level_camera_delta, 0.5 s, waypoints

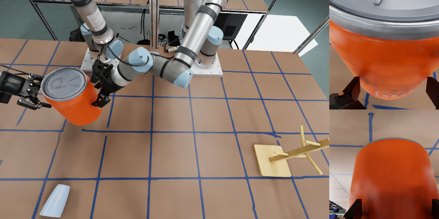R -431 574 371, 74 67 6, -8 -1 100, 89. L -274 579 385, -73 68 -7, -10 -1 99, 89. Camera 817, 5 87 50, 100 -6 0

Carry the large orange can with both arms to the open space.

R540498512500499500499 L536496513499500501500
